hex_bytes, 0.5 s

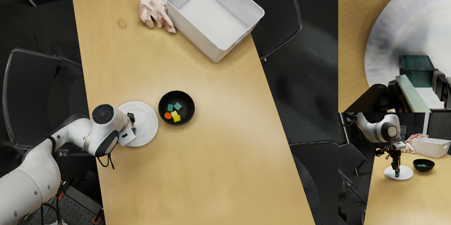R -176 1031 140, 11 99 -2, 24 0 97, 36. Camera 1078, 0 98 22, 100 0 0

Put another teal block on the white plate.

8017ED7387FF8017E6753
